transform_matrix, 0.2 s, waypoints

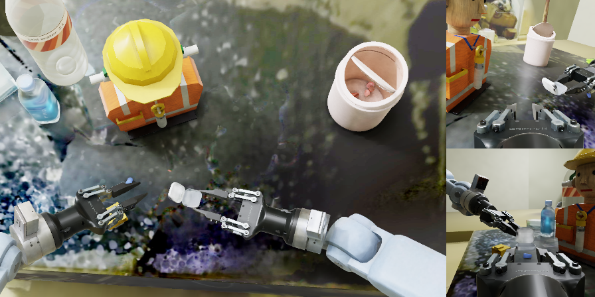R 426 10 89, 47 88 -10, 88 -47 0, 34. L 471 123 85, 33 -88 -35, -90 -40 18, 27. Camera 160 19 1231, 30 -6 -95, -19 -98 0
right matrix: 0.049 0.883 0.467 0.426 0.087 -0.469 0.879 0.010 0.995 -0.002 -0.100 0.089; gripper: 0.034
left matrix: 0.301 -0.897 0.325 0.471 -0.252 -0.403 -0.880 0.123 0.920 0.183 -0.347 0.085; gripper: 0.027

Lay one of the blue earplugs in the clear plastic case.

right matrix: 0.048 0.882 0.468 0.426 0.086 -0.471 0.878 0.010 0.995 -0.002 -0.098 0.089; gripper: 0.000
left matrix: 0.431 -0.788 0.439 0.474 -0.296 -0.583 -0.757 0.135 0.852 0.197 -0.484 0.073; gripper: 0.026
